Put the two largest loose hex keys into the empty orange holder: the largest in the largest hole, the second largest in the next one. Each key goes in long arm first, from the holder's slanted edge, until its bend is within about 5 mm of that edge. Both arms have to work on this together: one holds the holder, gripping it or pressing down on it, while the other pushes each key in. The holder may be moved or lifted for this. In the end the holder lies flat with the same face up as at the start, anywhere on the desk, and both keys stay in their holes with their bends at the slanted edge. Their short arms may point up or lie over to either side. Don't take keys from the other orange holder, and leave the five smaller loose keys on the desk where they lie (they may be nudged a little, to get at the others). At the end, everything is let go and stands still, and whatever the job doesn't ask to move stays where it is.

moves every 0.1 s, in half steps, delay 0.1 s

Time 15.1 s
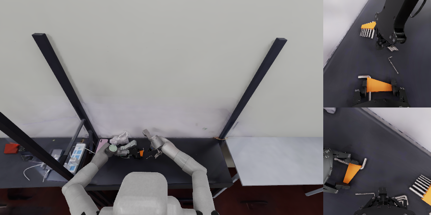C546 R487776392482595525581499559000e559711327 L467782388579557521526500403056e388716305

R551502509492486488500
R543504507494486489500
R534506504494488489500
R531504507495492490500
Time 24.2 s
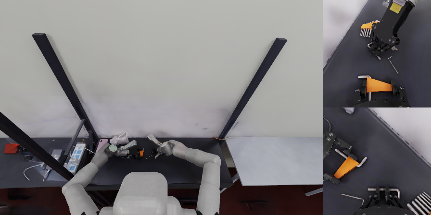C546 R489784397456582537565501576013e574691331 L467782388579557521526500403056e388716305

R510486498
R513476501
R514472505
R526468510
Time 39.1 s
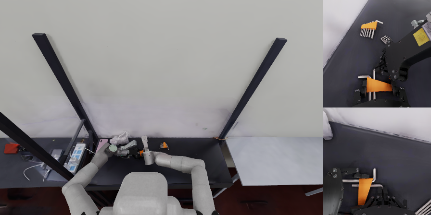C546 R475783391485582555597500526004e557706330 L467782388579557521526500403056e388716305

R487500496
R493500499
R497500500500502500514
R500500500500502500509
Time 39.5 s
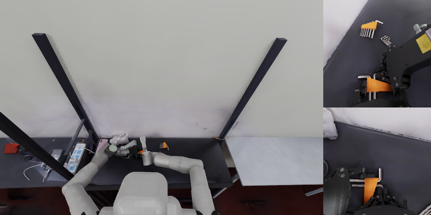C546 R472783390485582555597500526004e555707330 L467782388579557521526500403056e388716305

R500500500500500500505
hold
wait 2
R500492500
R501484501
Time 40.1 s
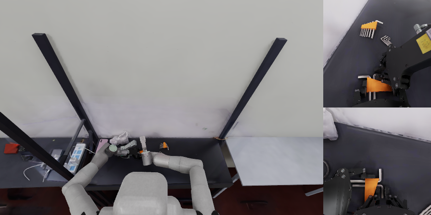C546 R472783390485582555597500525012e554706330 L467782388579557521526500403056e388716305

R506478508
R513478515
R521492519
R524504522
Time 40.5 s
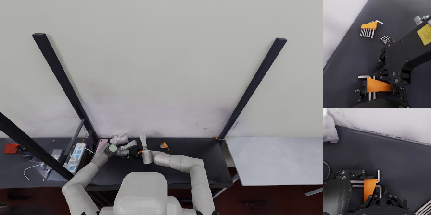C546 R473780391485582555597501526012e556705330 L467782388579557521526500403056e388716305

R519514518
R513520509
R501518501
R493514496
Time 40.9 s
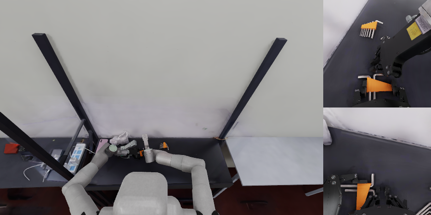C546 R476782394485582555597501525012e557705330 L467782388579557521526500403056e388716305

R486506495
R486502495e487514493
R489502498e488514495
R488504495
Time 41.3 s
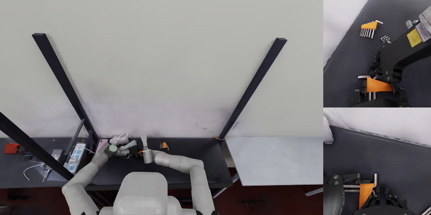C546 R474783394485582556597500526012e555707330 L467782388579557521526500403056e388716305

R494502497
hold
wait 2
R504498498
R508496500
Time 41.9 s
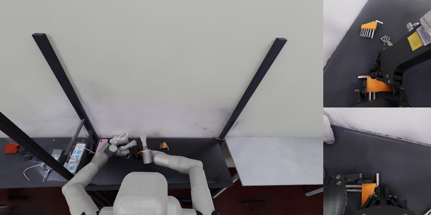C546 R473783393485582555597500525011e554707329 L467782388579557521526500403056e388716305

R508496500
R506498503
R503498503
hold
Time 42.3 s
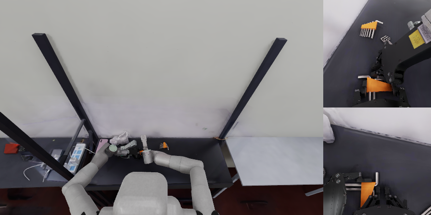C546 R474783393485582555597500526011e555707329 L467782388579557521526500403056e388716305

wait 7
R508494500 L500500500500500500514
R517488502 L500500500500500500512
R526476505 L500500500500500500509
R533468503
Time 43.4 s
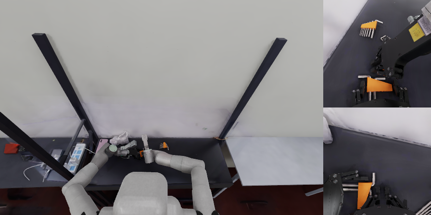C546 R476781393485582555597500525011e558706330 L467783388579558521526500403066e388716305

R538462503 L500494500
R541460502 L499492499
R536464503 L491474498
R533468503 L484456499
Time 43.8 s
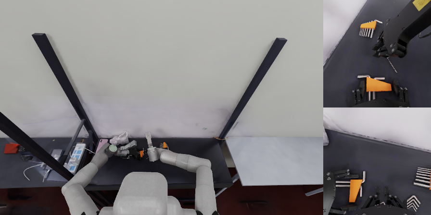C546 R483774394485582555597500525011e565703330 L466782387579558520525499403067e387716305

R520480502 L480452501
R510490501 L482458502
R501496499 L484468499
R501496499 L489472500
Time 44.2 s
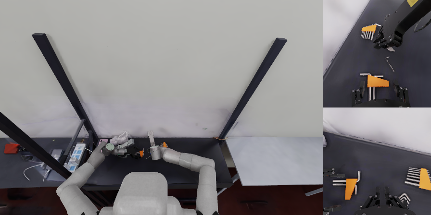C546 R487771394485582555597500525011e569701329 L463775386579558520526499403067e384712303

R503496500 L492478500
L492480500
L492480500
R499498499 L492480503
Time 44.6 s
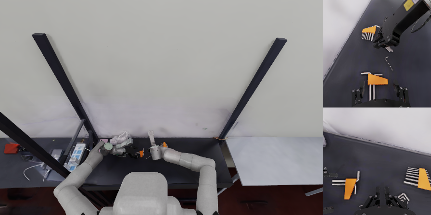C546 R488770394485582555597500525011e570701329 L461772386579558520526499403067e382711301

R501496499 L493480502
Re502486504 L496484502
Re500488506 L497488503
L500492503
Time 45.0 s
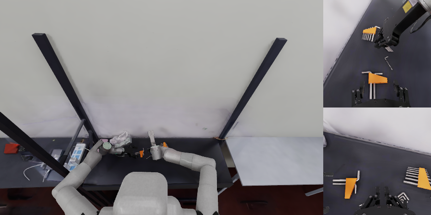C546 R488770394485582555597501525011e570700330 L459770385579558520526499403067e381710301

L500492503
L500492503
L500492503
L500494503
L500494503
L500496503
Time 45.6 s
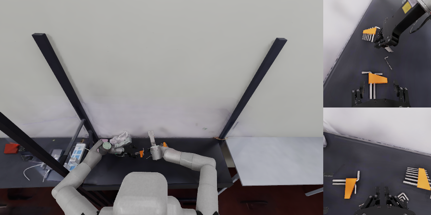C546 R488770394485582555597500525011e570699330 L459769385579558520526499403067e380710301

L500496503
L500496503
L500496503
L500496503
L501496501
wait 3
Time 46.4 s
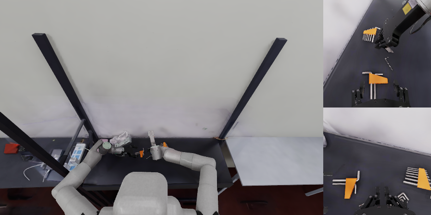C546 R488770394485582555597500525011e570699330 L459769386579558521526499403067e380710301

hold
hold
hold
hold
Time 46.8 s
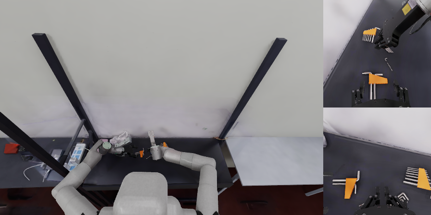C546 R488770394485582555597500525011e570699330 L460769386579558521526499403067e380710301

hold
hold
hold
hold
